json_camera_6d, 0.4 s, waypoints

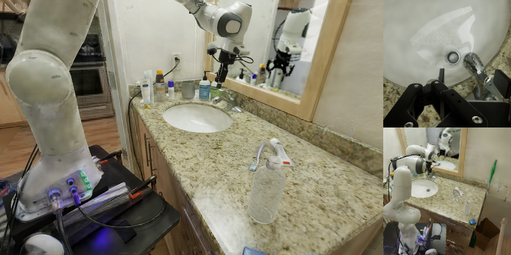R 133 -214 938, -22 79 58, 11 -57 81, 71. Camera 382, 1 -90 -45
{"arm": {"position": [0.133, -0.214, 0.938], "rotation": [-0.970, -0.239, -0.041, 0.107, -0.571, 0.814], "gripper": 0.071}}

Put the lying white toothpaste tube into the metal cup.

{"arm": {"position": [0.254, -0.096, 0.786], "rotation": [-0.619, -0.644, 0.449, 0.769, -0.382, 0.512], "gripper": 0.070}}
